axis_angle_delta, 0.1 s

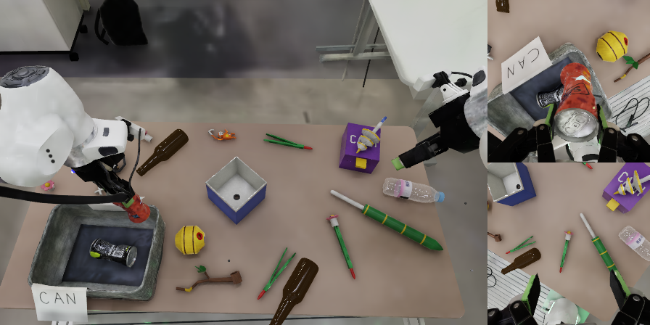R 396 -354 348, 19 28 -94, 51 -85 -16, 88. L 372 261 239, -11 -14 -98, -58 -80 17, 51. Camera 28 -5 952, 51 -2 -86, -2 -100 0

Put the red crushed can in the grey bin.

right position: 0.0 0.0 0.0; rotation: 0.28 0.89 -0.35 0.1
left position: -0.6 1.3 -0.7; rotation: -0.03 -0.52 -0.86 1.0; gripper: 1.0
